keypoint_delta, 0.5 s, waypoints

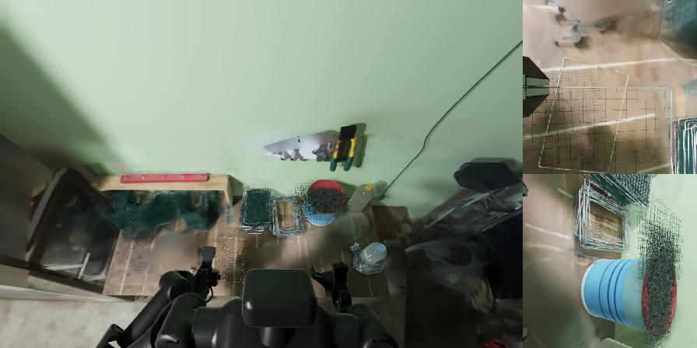R 254 1153 222, -11 58 81, 99 1 13, 107. L -221 1208 191, 4 94 34, 99 0 -12, 2. Camera 1329, -1 87 49, 100 1 0

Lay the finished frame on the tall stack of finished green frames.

L565455640493500502501500499
